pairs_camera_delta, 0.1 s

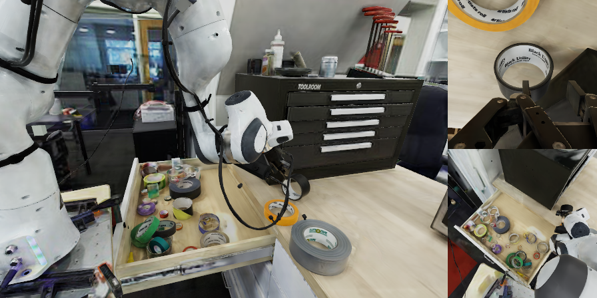R 196 83 745, 48 61 63, -60 -30 74, 41. Camera 448, 2 -93 -36

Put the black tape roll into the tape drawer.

position x=-9 y=+1 z=+7 rotation rx=-0.5 ry=-1.1 rz=+0.5 grip=+1
